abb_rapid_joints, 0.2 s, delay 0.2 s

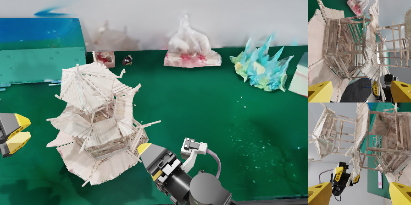R joints 54 83 38 41 9 82, 277 37 240, 70 71 -7, 6 -15 -99, 64. L joints 32 91 75 -65 72 2, 335 334 253, 55 -77 -31, 1 -37 93, 63. Camera 0 -5 858, 57 4 -82, 2 -100 -3
T_ROB_R: MoveAbsJ [54.4,83.2,38.3,40.9,9.1,81.8], vmax, fine, tool0;
T_ROB_R: g_MoveTo 63.7;
T_ROB_L: MoveAbsJ [32.3,91.0,75.0,-65.4,72.0,2.5], vmax, fine, tool0;
T_ROB_L: g_MoveTo 62.5;

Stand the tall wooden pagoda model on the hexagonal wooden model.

Stop;
